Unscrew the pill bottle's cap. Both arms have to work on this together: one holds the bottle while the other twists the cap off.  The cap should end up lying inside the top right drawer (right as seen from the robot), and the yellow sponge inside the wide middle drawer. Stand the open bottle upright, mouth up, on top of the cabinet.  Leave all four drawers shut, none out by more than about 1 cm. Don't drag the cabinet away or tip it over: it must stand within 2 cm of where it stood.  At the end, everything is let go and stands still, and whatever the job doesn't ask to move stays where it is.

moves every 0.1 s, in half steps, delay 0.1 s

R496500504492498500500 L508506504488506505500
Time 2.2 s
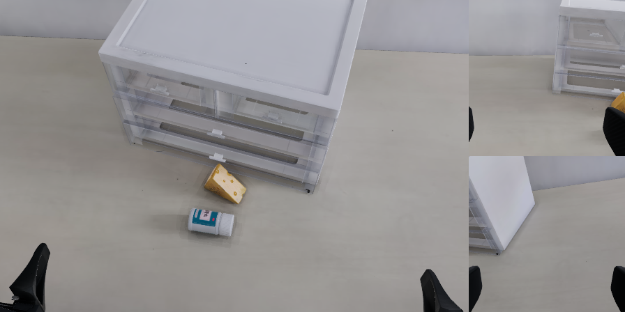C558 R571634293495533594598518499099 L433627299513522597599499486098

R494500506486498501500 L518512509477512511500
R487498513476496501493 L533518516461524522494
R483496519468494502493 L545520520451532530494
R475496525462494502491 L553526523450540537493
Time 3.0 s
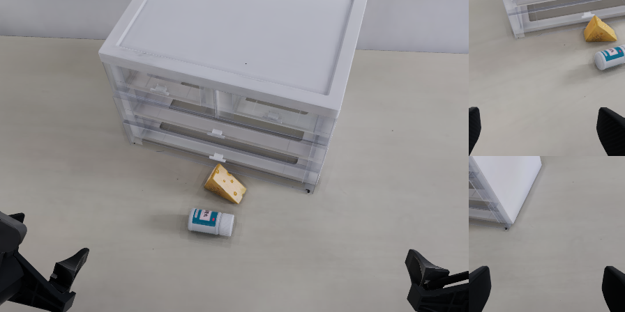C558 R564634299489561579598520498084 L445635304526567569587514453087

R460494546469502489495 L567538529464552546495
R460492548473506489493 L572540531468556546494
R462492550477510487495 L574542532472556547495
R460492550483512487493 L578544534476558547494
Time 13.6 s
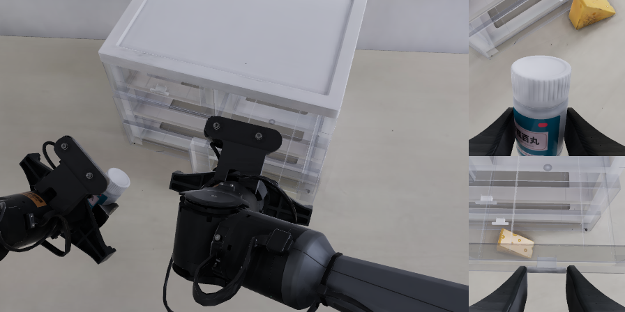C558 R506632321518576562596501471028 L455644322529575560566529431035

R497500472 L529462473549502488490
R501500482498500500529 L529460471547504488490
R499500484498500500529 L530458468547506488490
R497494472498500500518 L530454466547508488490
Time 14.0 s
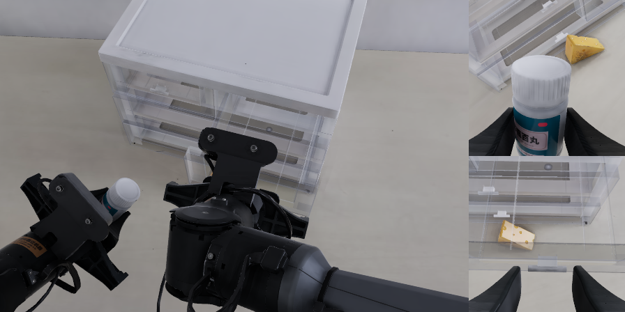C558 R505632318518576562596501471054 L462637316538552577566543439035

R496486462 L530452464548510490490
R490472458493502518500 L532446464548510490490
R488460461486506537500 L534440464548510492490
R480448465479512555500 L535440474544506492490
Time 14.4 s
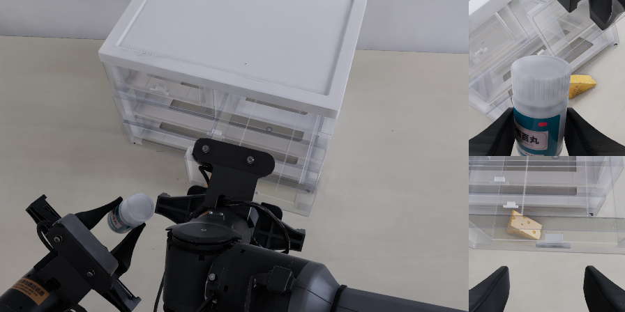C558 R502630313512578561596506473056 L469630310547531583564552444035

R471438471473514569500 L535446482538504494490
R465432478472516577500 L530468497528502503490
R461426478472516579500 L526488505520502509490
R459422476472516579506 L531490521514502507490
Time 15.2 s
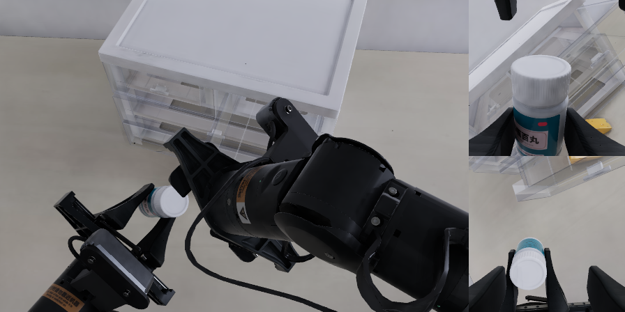C558 R492609304456581539562559448061 L480622311550512586562564455035

R492480496495502516500 L512496509
R498492500 L506502502
R502496502 L506502500
R502496502 L506502500
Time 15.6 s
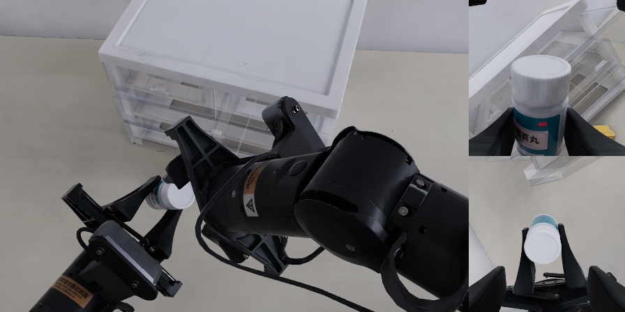C558 R490606303449578537555562444061 L481621313550511586563564455035

R502496502 L504502502
R500496502
hold
hold
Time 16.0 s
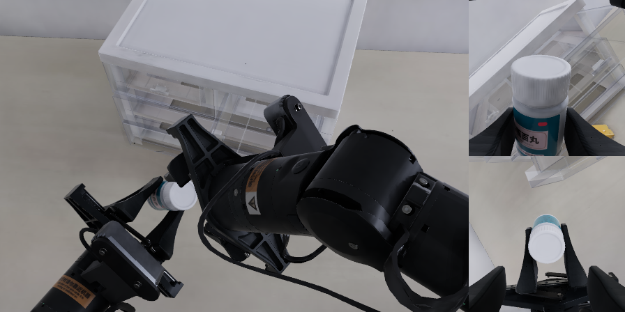C558 R490606303449577537554563444061 L482621313551512585562564455035

hold
hold
R494516510
R487534523
R481546529
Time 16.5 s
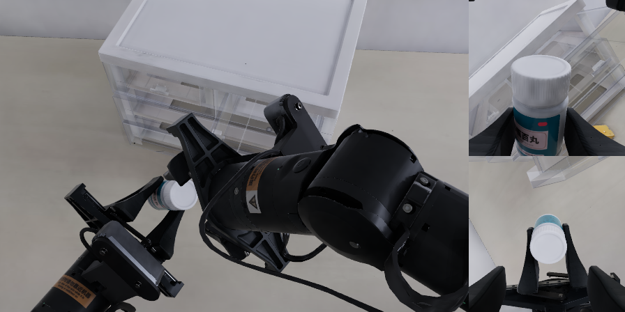C558 R490606304448577538554564445061 L482621313551511586562564455035

R479552529
R479546523
R481538517
R487526511
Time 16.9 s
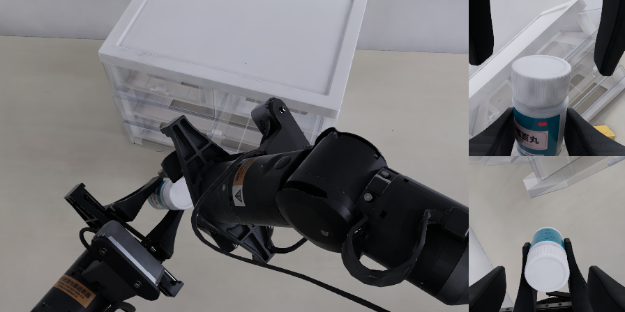C558 R487613308448576538554564445061 L482621313550511586562564455035

R492518506
R496512502
R498510502
R498510502
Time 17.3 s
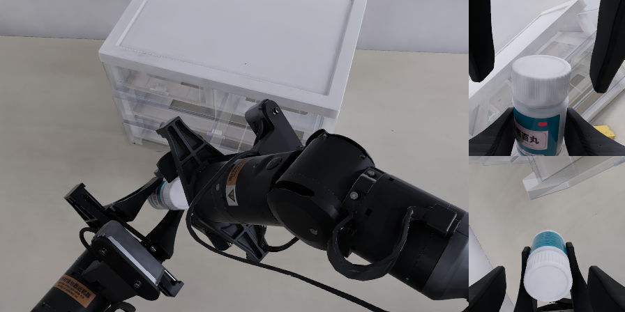C558 R486614309448576538554564445061 L482621313550511586562564455035

R498510500
R500506500500502498460
R500502500500502500460
R498502498500502500474
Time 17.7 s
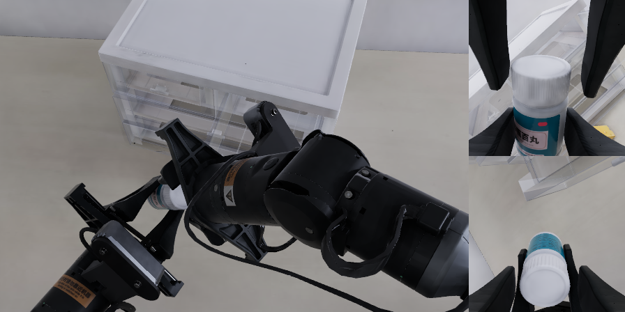C558 R486615309448577537554563444041 L482621313550511586562564455035

R500502498500500500487
R500502500500500500487
R500502500502500498487
hold
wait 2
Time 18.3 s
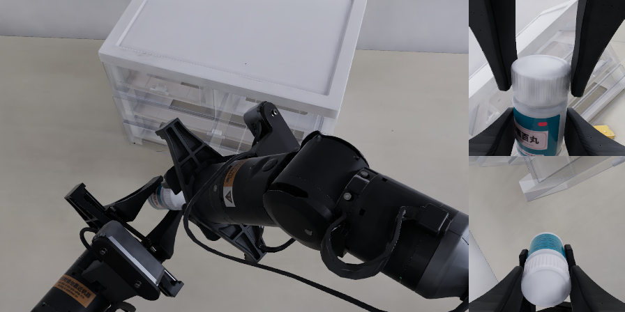C558 R486615309448577538553564444034 L482621313550511586562564455035

hold
R502500500510486492490
R502500500521470485490
R502500500542440468490
R502502498560414455490
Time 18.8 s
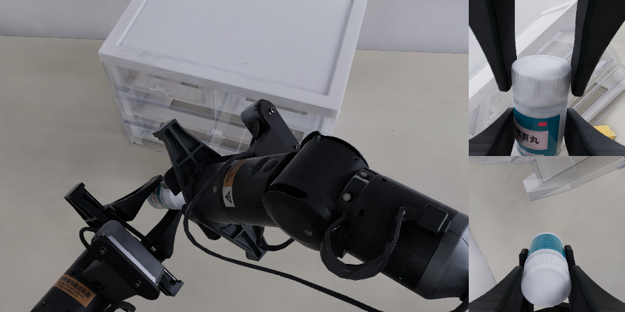C558 R485615310448576539559564451034 L482621313550511586562565455035

R502502498569398447490
R504500496573394444490
R504498494571396444490
R504498494569398445490
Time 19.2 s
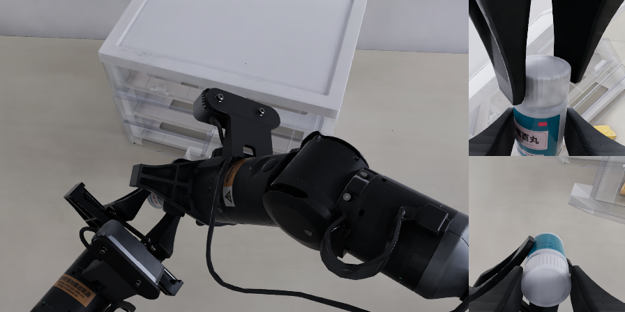C558 R485615310448576539585551515034 L481621313550511586562565455035

R506496494569398447490
R506496494569398445490
R508494492571398444490
R508494492569398447490
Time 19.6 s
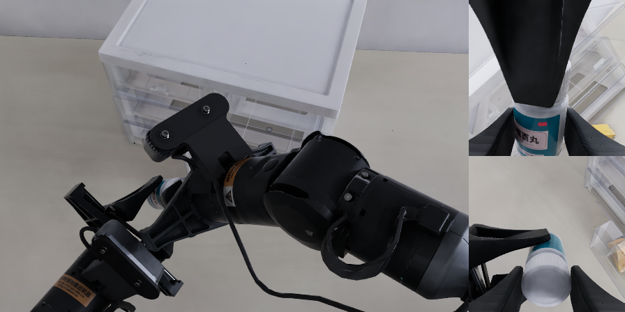C558 R485614310447576539562503578034 L481622313550512586562564455035

R508494494571398444490
R506496494571398444490 L502496498
R511488489546432462490 L502496498
R515482487523464479490
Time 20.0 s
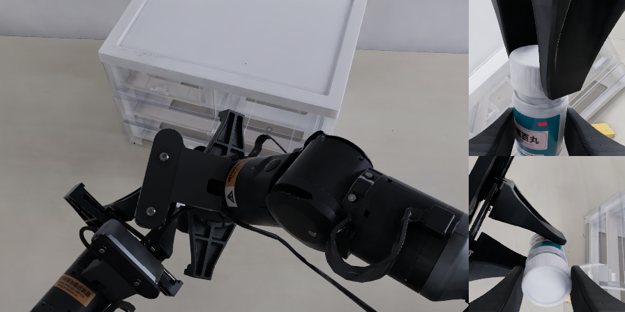C558 R485614309447576538514463592034 L481622313550512586562564455035

R519476485506488492490
R521470485
R517474487
R512482491
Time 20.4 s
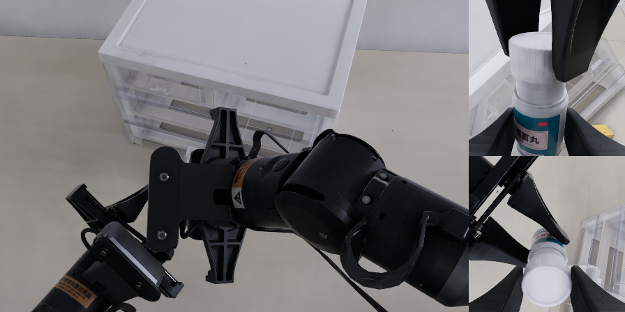C558 R487612307448577538502457590034 L482621313551512585562565455035

R506484496
R504486498
R504486498
R504486498
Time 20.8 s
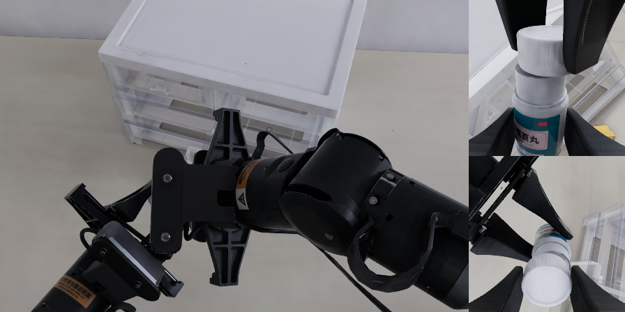C558 R488612306449577537502458591034 L482621313550511586562565455035

R502486500
R500488500 L500504500
R500492500
R500496500
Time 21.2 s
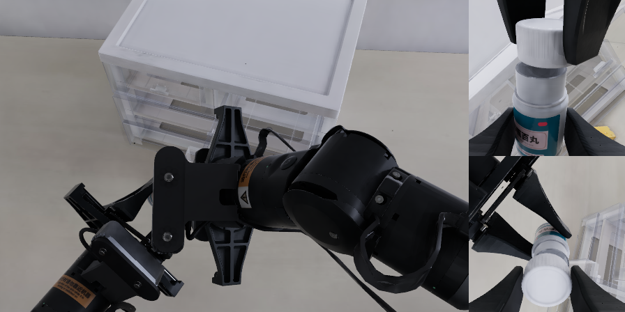C558 R488611306449577537501457590034 L482621313550511586562564455035

hold
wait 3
R510490500498508502490
R520480497494514502490
R527484513486544503490 L493494518494496490490
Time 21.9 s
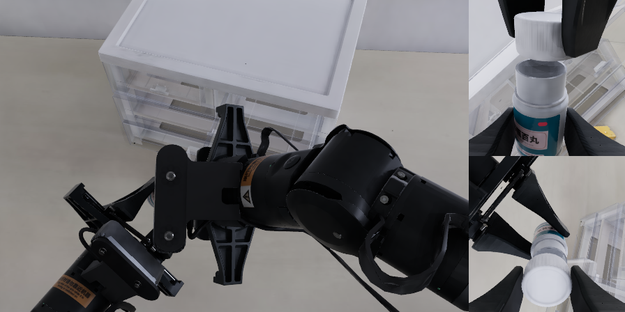C558 R489609306448577538503457590034 L482621313550511586562564455035

R532496530480568505490 L484486537489494479490
R532508542480586507490 L471472567480490461490
R528518547482592509490 L466462586473488449490
R528520547489594513490 L461452600471488445490
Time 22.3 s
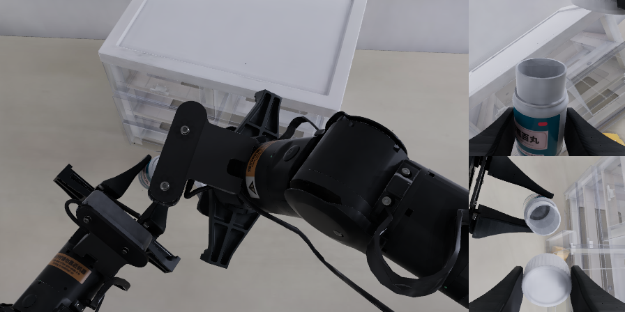C558 R494607311461579548538466586034 L477618321546510588573552456035

R530518549495594514490 L457450606471490445490
R533518554499592518490 L455452608472492453490
R537516560499588522490 L453458610470492459490
R541518568497584528490 L459468610470492469490
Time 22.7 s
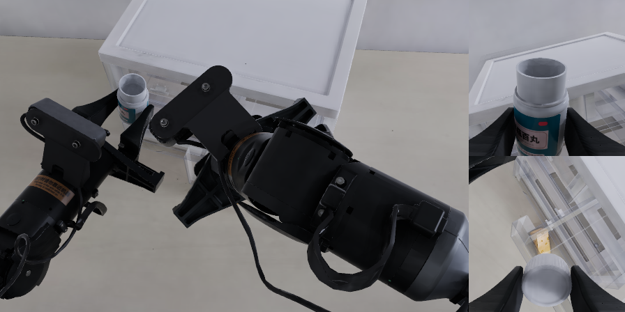C558 R500609320483578560579475556034 L469608340541509591589519458035

R546518574493580530490 L465474610471492475490
R550524578491574530490 L489492607479494485490
R548530574491568528490 L511506604486496493490
R535552556487550521490 L527518601492498500490
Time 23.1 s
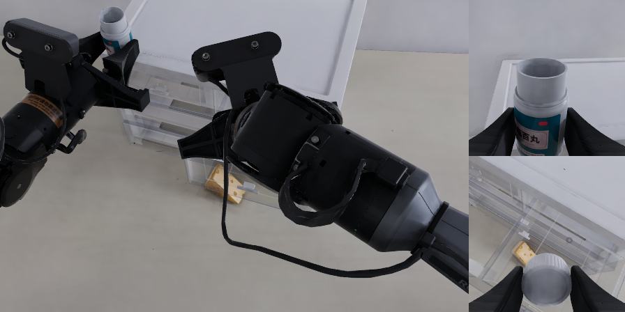C558 R507611332496578562598492517034 L465603359538514591592500461035

R522570539481534513490 L533522599
R509586524478516507490 L525528569
R501590514478506503490 L518532539
R496580508484500501490 L509536516
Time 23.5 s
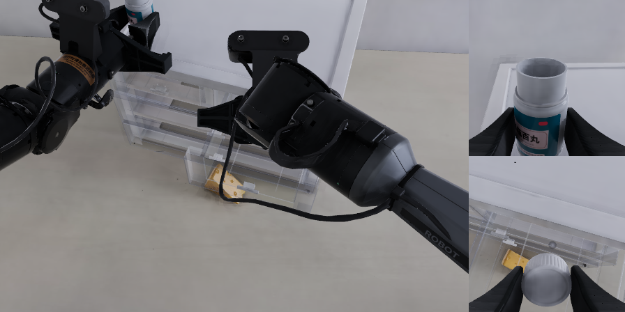C558 R511621338501584555600500497034 L469607374538517591592499462035

R496572504490498498490 L506532506
R498550500 L504518502
R498530500 L504512498
R498518500 L504510496
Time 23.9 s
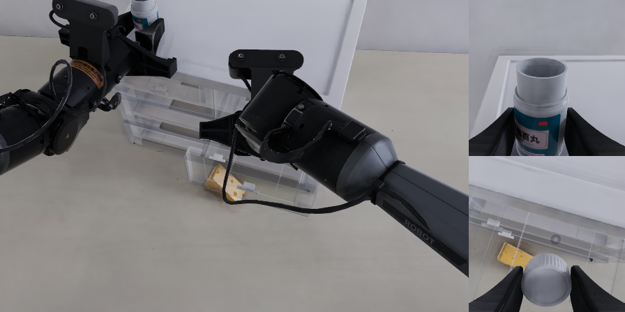C558 R511629339501586550600501497034 L470610376537517591593500462035

R500514500 L502508496
R500516500 L502510496
R500516500 L502510496
R500514500 L502508496
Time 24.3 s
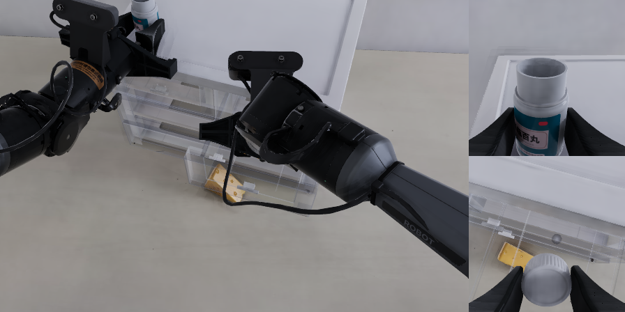C558 R511630339501586550600501498034 L470611376537517591593500462035

R500508500 L502504498
hold
hold
hold
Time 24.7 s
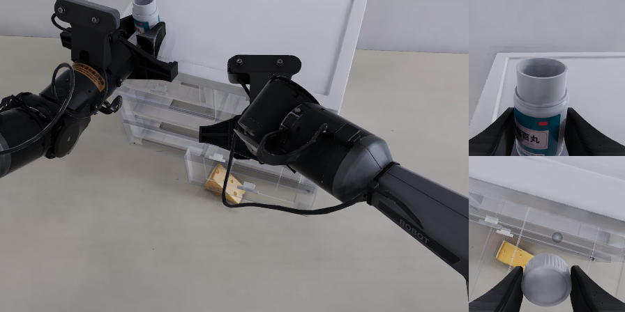C558 R511631339501587550600500498034 L470611375538517591592500462035

R500500500500500500517 L500500500500500500536
R500500500500500500517 L500500500500500500536
R500500500500500500511 L500500500500500500525
L500502500500500500506
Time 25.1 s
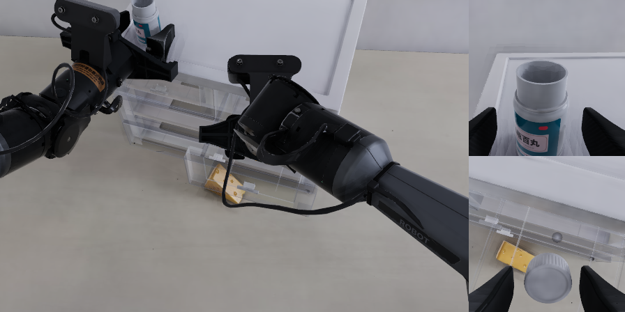C558 R511631339501587550600500497049 L470611375538517591592500462066

hold
hold
hold
hold
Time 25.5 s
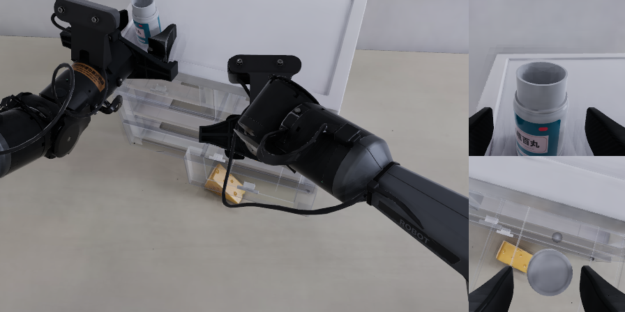C558 R511631339501587550600500497050 L470611375538517591592500462069

hold
R500480498506502500500 L496498490
R500458494510504500500 L491494480
R499424488518504499500 L489490473
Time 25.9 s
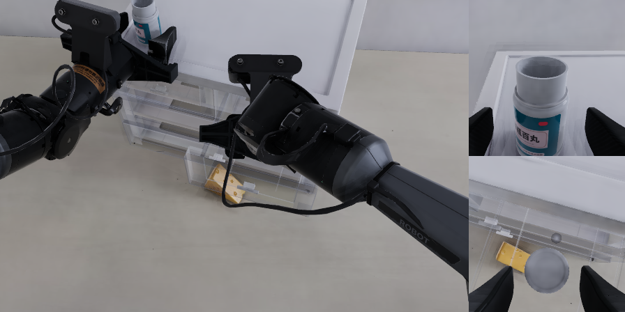C558 R511631339502586550600500496050 L470613374538518591592500462069

R497396480524506499500 L487480471
R487408449522504501500 L484478467
R480434419518502501500 L482478463
R473468391512498499506 L478480455
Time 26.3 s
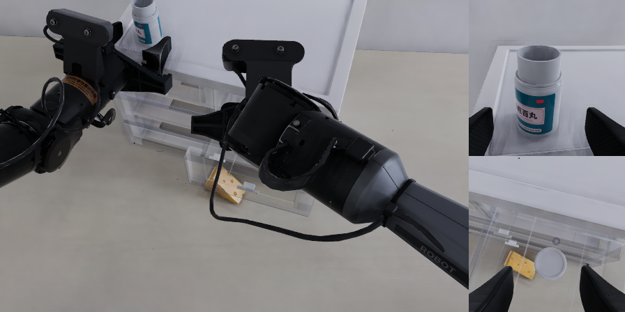C558 R509618334503580560600501495050 L469612369538519591592500462069

R470490377506498498506 L476482451
R481518403504510498500 L473484447
R491540432502522500500 L471484445
R502562468502534500500 L473492449498500498500
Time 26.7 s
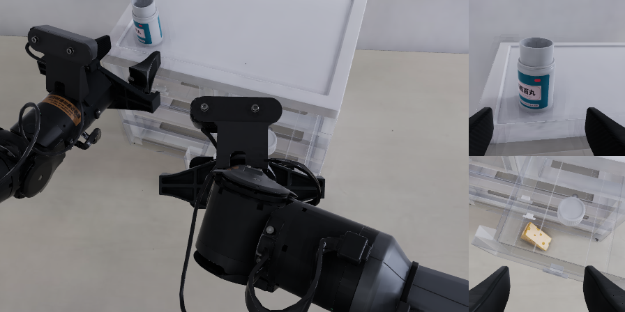C558 R503618317502578563600501496055 L466611361538519591592500461069

R509578488502542498500 L476498455496500498500
R514568507502536496500 L478514465488498499500
R517548521500528496500 L481528471482498499500
R522522541500516496500 L485544481474496499505
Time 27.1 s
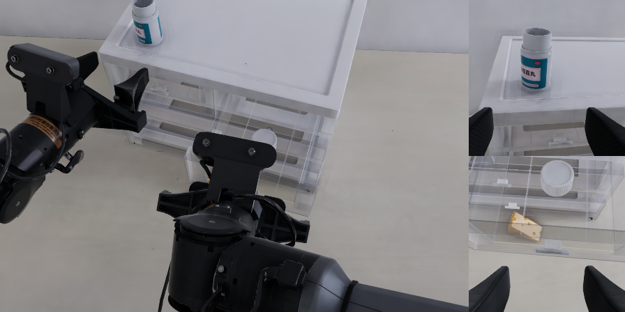C558 R503630315513577562597502476055 L463612354538521590592498461069

R525504559502508498500 L487552487468494500505
R528494579 L493558488466494502505
R526490591 L498562490464494502500
R527490599 L506562492466496502500
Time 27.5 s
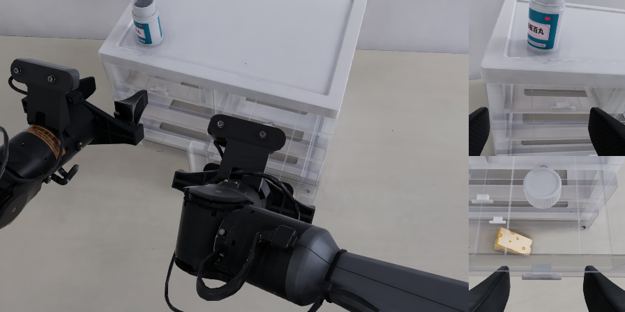C558 R508632324518578560595501470055 L461621351536536586593491465075

R527490603 L514562493466496504500
R525490595 L520558493468498506500
R524492585 L524556491470498507500
R517492565 L527552489472498507506
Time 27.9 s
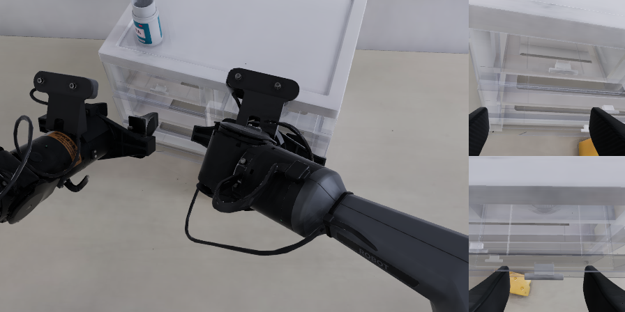C558 R512632340519577561595501470055 L464632349534552578594486468076

R512492549 L529550489474500509506
R505494528 L533546488476500509506
R501494514 L535544488478498509500
R491494482 L537544488480500509500
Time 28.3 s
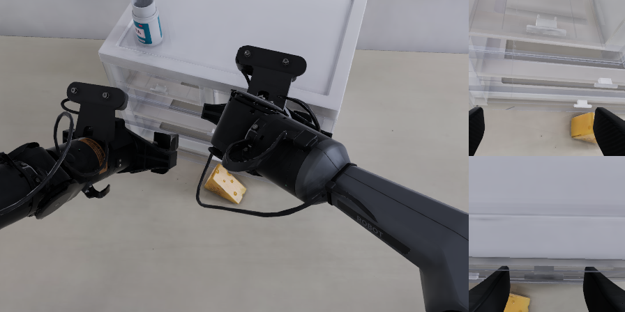C558 R515632347519577561596500471055 L470641346532564569594486469083

R484494455 L537542486483500511500
R511492433500500498500 L539540486485500513500
R542484424 L539538488487500515500
R583478428 L539536488489500515507
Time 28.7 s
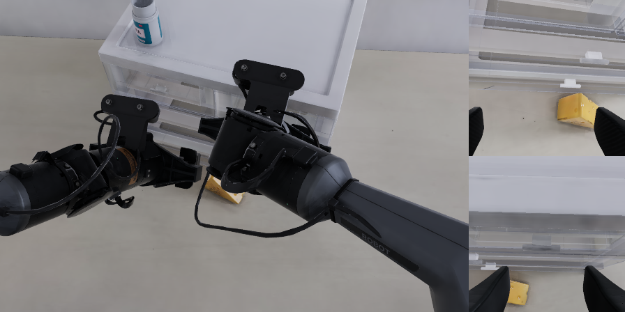C558 R515633340518578560596499472055 L477648343530573561594487469084

R609474433 L539534488491502514506
R601476445 L541532488491502514505
R586478456 L542532490493502514500
R551484475 L542532490495500514500
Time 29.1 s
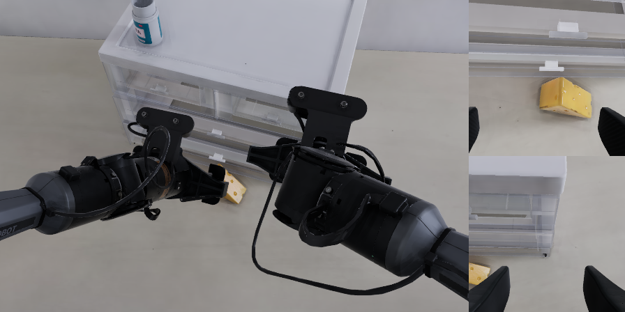C558 R531630329519578560596499471055 L485655340526579555594492467091

R524490491 L541532488495500514500
R508492500 L534524492497500514500
R504492500 L528518495499500512500
R506492500 L512508501500498508500
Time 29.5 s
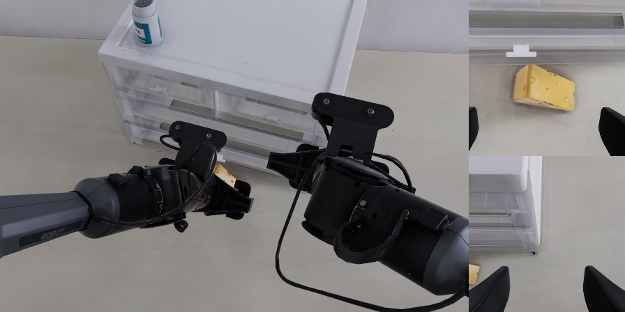C558 R535629327519577561595500470055 L493662337522583551594497465091

R506492500 L502500506502496506500
R504494502 L494496508502496504500
R502496500 L494494508
L494494508
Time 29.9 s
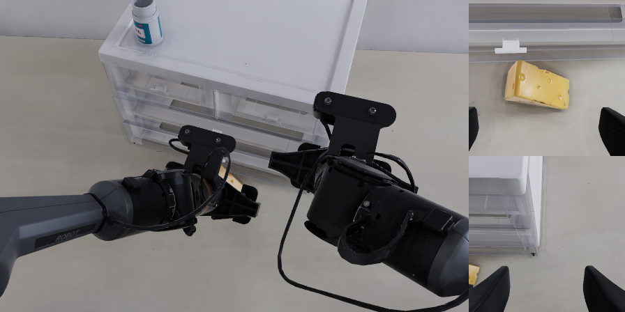C558 R535628327519577561596500471055 L494663336521583551594498465091

L494494508
L496494506
L498496504
hold
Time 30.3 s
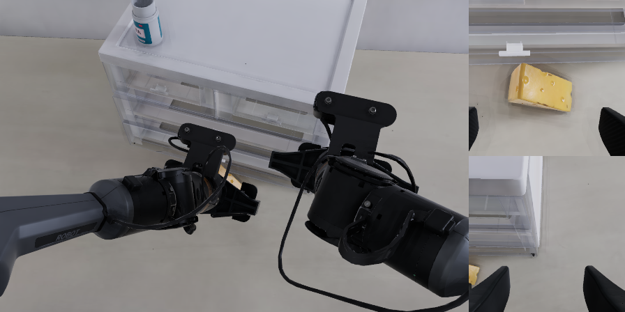C558 R535628327518577561596500471055 L494662337519583552594500466091

hold
hold
hold
L504510510492504502500
L511520519482508507500
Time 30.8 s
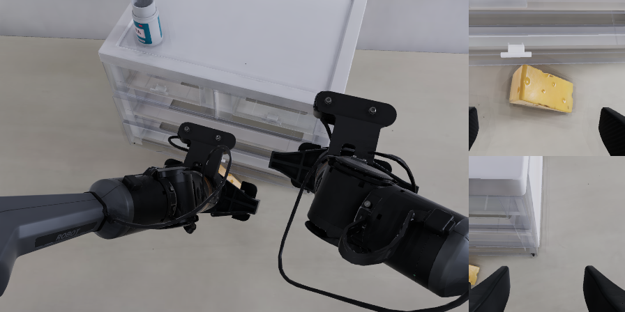C558 R535628327518577561596500471055 L494662337519583552594500466091

L513534525482508507500
L507542526486504505500
L505546524492500502500
L505546524
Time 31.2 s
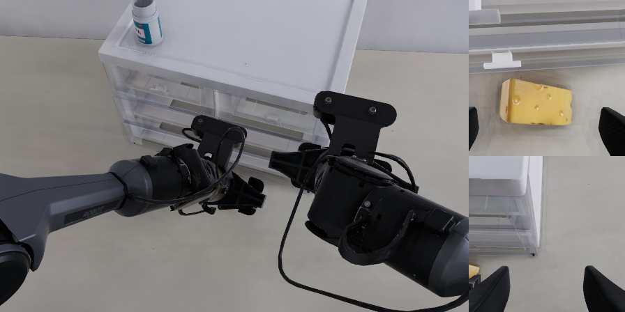C558 R535628327518577561596500471055 L496667341518588544593500462091

L505530518
L505514512
L504502510502500496487
L504498508502500496487
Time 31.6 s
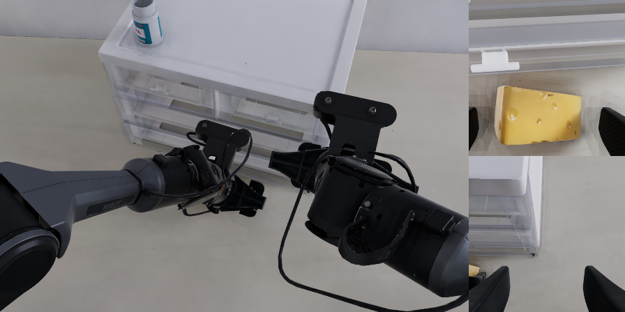C558 R535628327518577561596500471055 L497673342516589542593501463088

L502498506502500496479
L500498504502500496485
L500498504502500496483
L498500500502500498489
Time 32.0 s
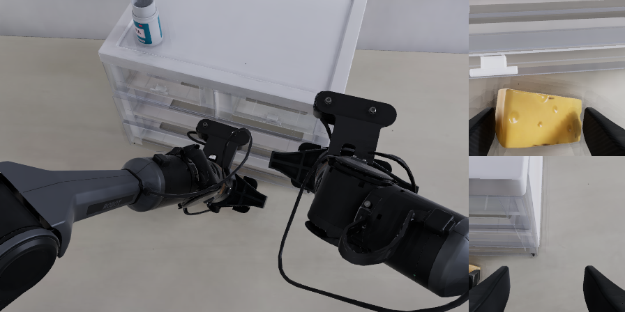C558 R535628327518577561596500471055 L497672343517589543593500463060

L491502488500498498494
L485502477
L463502482500486500500
L444500493500474500500
